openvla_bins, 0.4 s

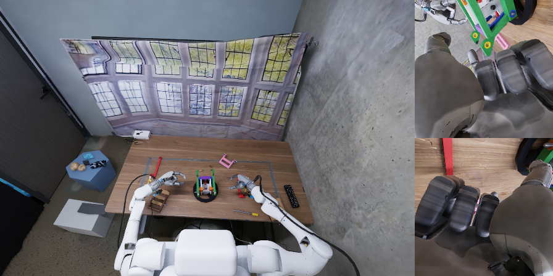R 176 335 1273, -56 56 62, -26 58 -77, 71, tips -63 -129 234, -59 -212 234, -23 -147 130, -4 -151 127, 16 -156 123. L -160 292 1198, 91 41 8, 16 -51 84, 36, tips -71 143 224, -69 188 224, -30 149 127, -9 149 125, 11 154 120. Camera 1293, 1 -65 -76

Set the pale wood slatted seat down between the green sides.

159 144 118 131 151 147 197 128 128 128 128 128 128 128 128 128 128 128 128 128 128 128 118 123 104 123 140 131 106 128 128 128 128 128 128 128 128 128 128 128 128 128 128 128
